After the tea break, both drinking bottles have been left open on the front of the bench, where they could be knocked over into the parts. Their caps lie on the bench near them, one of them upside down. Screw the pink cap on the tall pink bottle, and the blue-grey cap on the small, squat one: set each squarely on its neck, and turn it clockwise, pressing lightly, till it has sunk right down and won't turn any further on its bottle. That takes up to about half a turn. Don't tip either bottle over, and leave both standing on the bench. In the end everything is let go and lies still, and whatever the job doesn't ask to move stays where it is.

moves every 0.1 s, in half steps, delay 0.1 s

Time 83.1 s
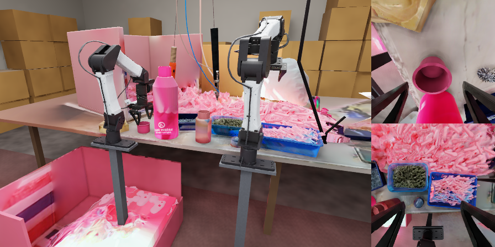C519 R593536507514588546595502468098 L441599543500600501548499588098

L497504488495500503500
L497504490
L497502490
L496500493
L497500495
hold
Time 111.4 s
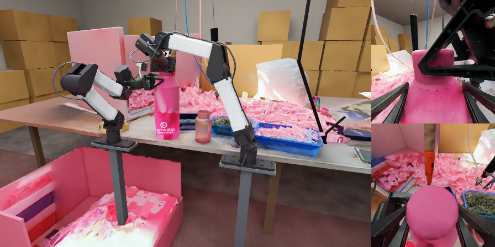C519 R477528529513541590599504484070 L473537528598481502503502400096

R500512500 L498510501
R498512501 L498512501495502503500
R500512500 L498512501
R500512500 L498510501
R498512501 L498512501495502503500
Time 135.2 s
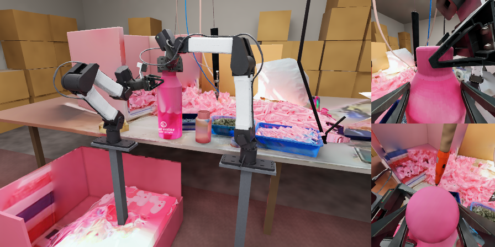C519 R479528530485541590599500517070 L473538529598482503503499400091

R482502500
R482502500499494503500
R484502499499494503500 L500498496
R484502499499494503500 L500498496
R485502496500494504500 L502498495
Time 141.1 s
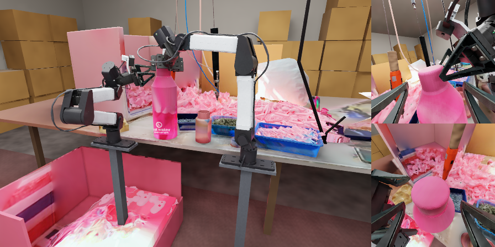C519 R479523519474542587596506526098 L460522521594471520528524407098

R582504467486476476500 L510464511504488489500
R587518473483474470500 L515472517504486489500
R592522475481474471500 L521470516505484488500
R589528472481472471500 L528468515506482490500
R569530473482474473500 L525476519503484492500
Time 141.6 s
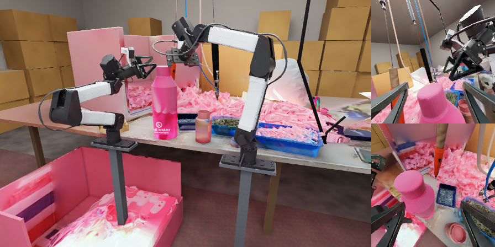C519 R496522516471551581594500534098 L464513517591462517529528408098

R558542474481472471500 L529476519500482496500
R553554476481472469500 L537474516498482496500
R557568476478472468500 L547468500499484498500
R557570475478470468500 L549466496500482500500
R553570472475468468500 L548474499497476504500
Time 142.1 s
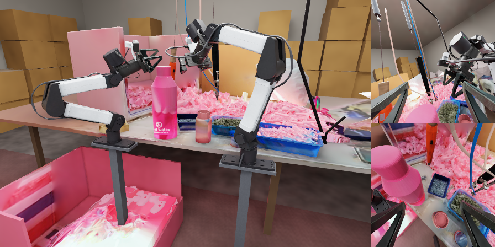C519 R509530515472564572590492542098 L472504511589457514528528408098

R552574470475466468500 L549480500495472504500
R554576469473464467500 L552492497492472506500
R557580466471464468500 L552500497490470507500
R540556467480468477500 L537504507492472506500
R541556465481468478496 L533510504490472503500
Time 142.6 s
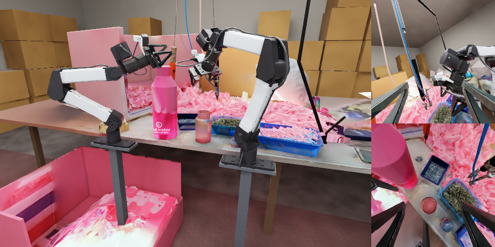C519 R521543513477578558583485554098 L484503503591463520530526408098

R548558466479468479500 L531512496487474500500
R541546471482474482500 L525506492488482497500
R541550469480472481500 L529522490487482500500
R540552467480470481500 L529530495484480499500
R536548469481474485500 L523524493485486496500
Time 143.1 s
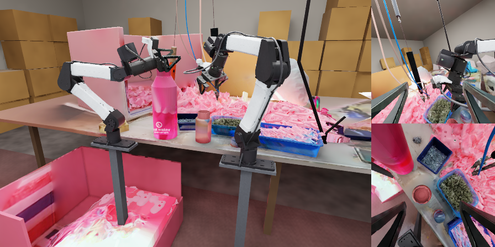C519 R529551511481586548576482563094 L491507500590469532539521410098

R538548468481476485500 L529546490485486501500
R535546467480474487500 L528562493484486503500
R532542469483476488500 L527564491484488503500
R533544468481476489500 L525568492483488502500
R531544467481476489500 L525574497481488503500
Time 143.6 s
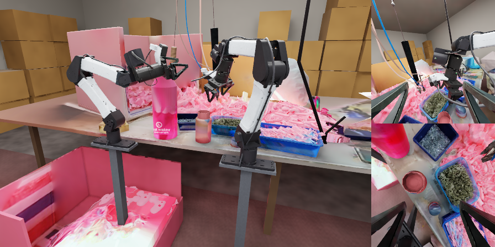C519 R537559509486591539570482569094 L498519496589478540544519412098

R530540470482478491500 L520570499483490502500
R529542468480478492500 L518572500483490502500
R529544468479478493500 L517576503482488500500
R523542469481480494500 L516568501485490501500
R523544469479480493500 L515574504485490501500
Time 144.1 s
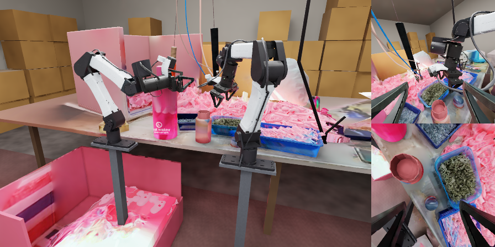C519 R544565508489594532566482573094 L503532495587486548549516415098

R523544469479478493500 L512576505484490499500
R518538473479480494500 L509562505486492498500
R521540470479480494500 L509570505487492500500
R522540467478480495500 L508570507486490498500
R525544465478480495500 L509586509485490501500
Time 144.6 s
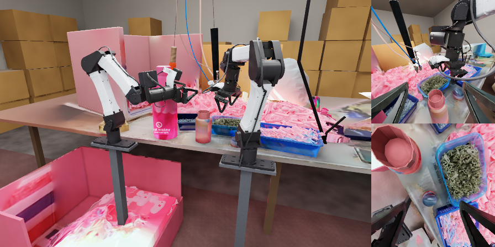C519 R550571507493597524561485578094 L507546496583492555555513418098

R525546465478480495500 L509594509486490503500
R524544466478480495500 L506586508487490500500
R524542468479480497500 L504582509486490498500
R524540471480482496500 L503578510488490497500
R522538472481482498500 L501576511488490497500
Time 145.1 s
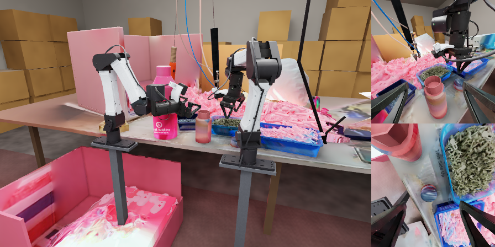C519 R556578504497599515557490582094 L510563497579500561560513421098

R518536473483482497500 L501572511488490499500
R516534474483484497500 L499570512488490499500
R516534474484484499500 L499566512489490496500
R516532474486486498500 L501564511489492496500
R514532473486486498500 L503560510489492496500
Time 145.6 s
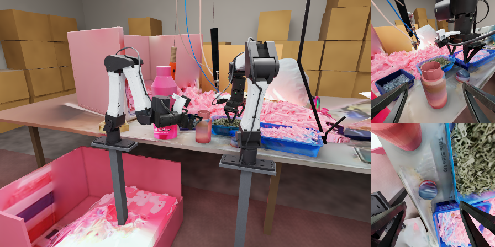C519 R561584503499600510553493584094 L511577498575506566564514425098

R510532475487486500500 L503552512490492494500
R508532476487486500500 L504550509490492494500
R508530476487488500500 L503552510491492495500
R506528477487488502500 L501550511491492495500
R506528477487490502500 L502550513491492495500
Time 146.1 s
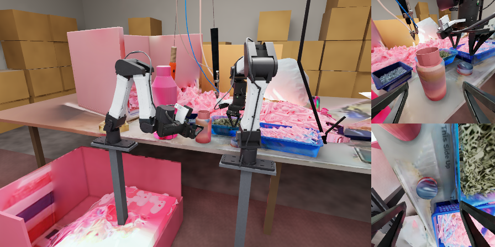C519 R563588502500600507551494586094 L512587498573508568567512427098

R504528476487490502500 L500550513494492496500
R501528475487490502500 L501548515494492496500
R499522476490490503500 L496534515494494496500
R499520476490490503500 L495530518496494495500
R500518478490492503500 L495528518496494495500
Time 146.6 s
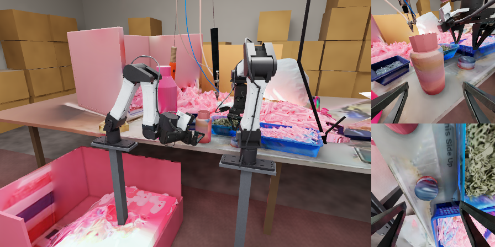C519 R564592502501600505550495586094 L513594498571510569569511428098

R498518477490492503500 L495532518496494497500
R498516477488492503500 L494524516496494497500
R497516475488492503500 L494522516496494497500
R498516472488492503500 L494524519496494497500
R497516470488492503500 L494530519
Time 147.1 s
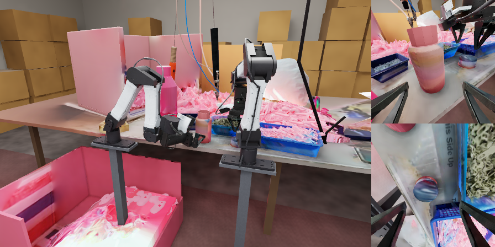C519 R564593502501600505550495586094 L514598498570510570570510429098

R497516470487492504500 L492530520498496501500
R496512473488492503500 L493526517
R497512475488492503500 L492518515
R496510473488492503500 L494514514
R496510473488492503500 L494512514
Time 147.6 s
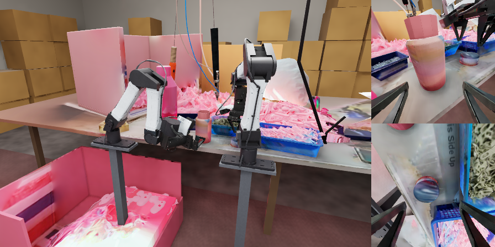C519 R564594502501600505550495586094 L514600499570511571570511429098

R496510473488492503500 L494512514
R496510473488492503500 L492514515
R497508475488494503500 L491514513
R497504479491496504500 L492512511
R495502485493498504500 L492508506
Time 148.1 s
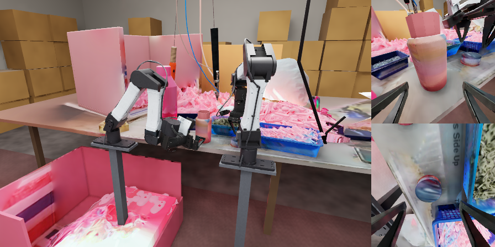C519 R564595499501600502548498588094 L513601500569510572571509430098

R496500491 L495504503
R496500495 L496504502
hold
hold
hold
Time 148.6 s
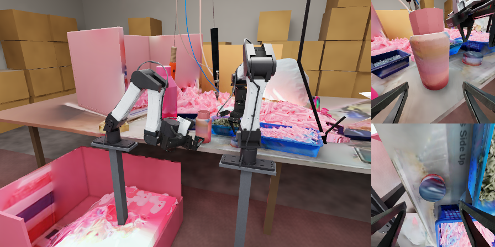C519 R564595498500600499547501588094 L513602501569511572571509431098

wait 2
R501518511506500499500 L516498514499494498500
R503538521511500499500 L529496528496490493500
R503556519509500500500 L541494542497484488500
R503560519509500500500 L545496547497484488500
R503548519509500500500 L542500544497486490500
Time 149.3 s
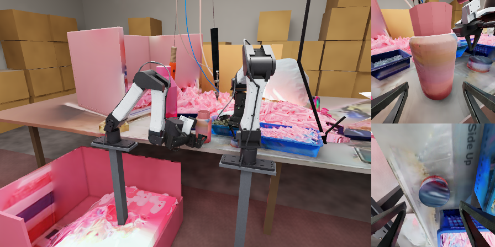C519 R564603497499600498547502588094 L517602507563509577577505436098

R503538519511500499500 L541500542497486490500
R503532516508500498500 L527498524499492494500
R504532509504500500500 L518498509
R504522509 L507498496
R503510512 L506498495
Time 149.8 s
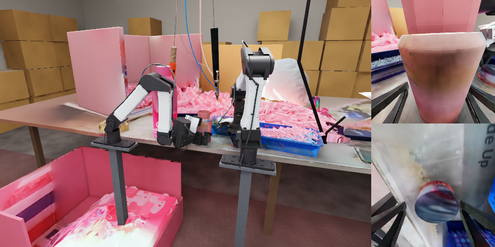C519 R564610496499600497547503588094 L522602513558507581581501441098

R503502514506500499500 L506496495
R502500513506500499500 L506496495
R503500510 L506496495
R503500510 L506498495
R502500508504500500460 L503500496500500500460
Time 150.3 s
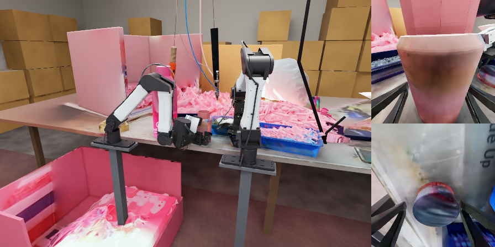C519 R564611497499600498547502588094 L522602513559507581581500441098

R503500505504500498460 L501500497500500500460
R502500504502500499460 L497502499501500502460
R502500499500500500460 L498502501501498502460
R502500499500500500460 L498502501501498502460
R500500500500500500460
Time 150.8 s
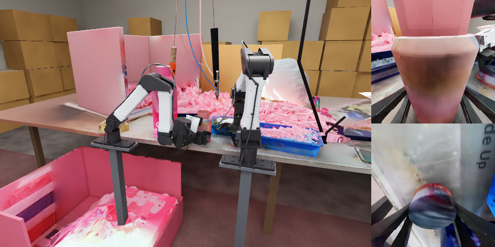C519 R564611498499600500547501588065 L523602513559507580581500441080

R499476485493498499490
R498454472485496501490
R495424476487490500490
R491404491493484499490
R488398495495482498490
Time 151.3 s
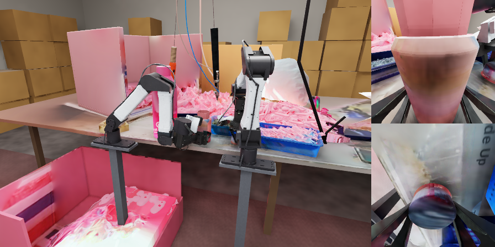C519 R564603497499600497545503589065 L523602513559507581581500441080

R478408500496468497490
R471416505498458496490
R465428506498448496490
R466432508500446496490
R464438504500444496490
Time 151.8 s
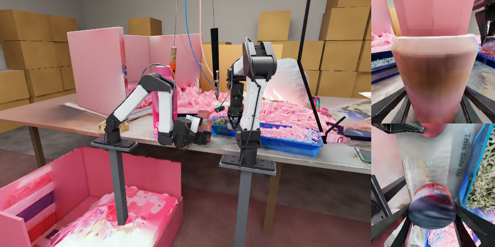C519 R558588501500600500521500598065 L523602513559507581581500441080

R466442503500444496490
R466448503498444496490
R468452502498444496490
R466458503497444495490
R465460501499442494490
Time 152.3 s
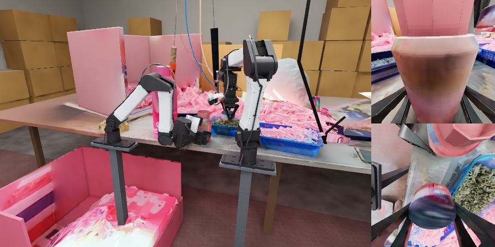C519 R550578504499600504486496599065 L523602513559507581581500441080

R464460504499442494490
R466460503499444494490
R467464505499448494490
R470470502499452494490
R478478500499464494490
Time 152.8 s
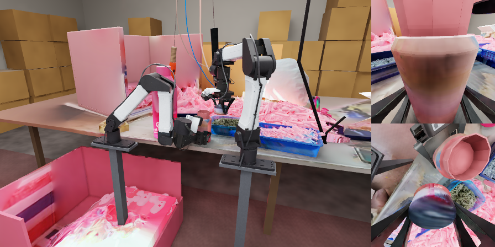C519 R542571506499600506454494588065 L523602513559507581581500441080

R482482500499470494490
R485484501499474494490
R485484501500476496490
R487486500498478496490
R487488502498482496490
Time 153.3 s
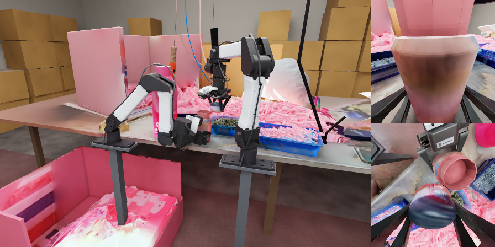C519 R538569507499600507440494580065 L523602513559507581581500441080

R486490503498484496490
R483490502498486496490
R487490500498490496490
R493490499499494498490
R499492498
